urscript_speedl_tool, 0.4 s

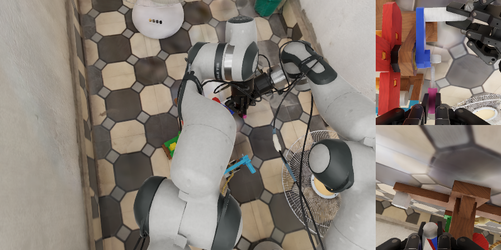R 254 900 395, -81 49 -32, 48 26 -84, 20. L 267 801 300, 25 87 -42, 87 -1 50, 13. Camera 1003, 8 95 30, 100 -8 0

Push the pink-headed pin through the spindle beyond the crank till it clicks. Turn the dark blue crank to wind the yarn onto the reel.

speedl(in_tool([0.000, 0.000, 0.000, 0.00, 0.00, 0.00]), a=5) # right
rq_move(255) # right
speedl(in_tool([0.014, 0.001, 0.002, 0.00, -0.01, 0.00]), a=5) # left
rq_move(254) # left
